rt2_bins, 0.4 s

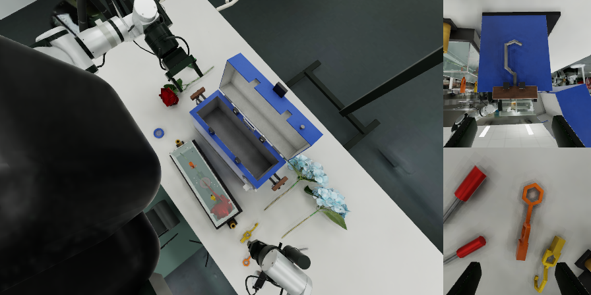R 208 -376 53, -7 8 -99, -52 85 11, 81. L 336 267 219, 8 -84 -53, 100 9 0, 82. Camera 202 -124 894, 12 18 -98, 82 -58 0

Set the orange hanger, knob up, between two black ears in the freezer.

0 111 125 128 116 118 102 16 128 128 128 128 128 128 15
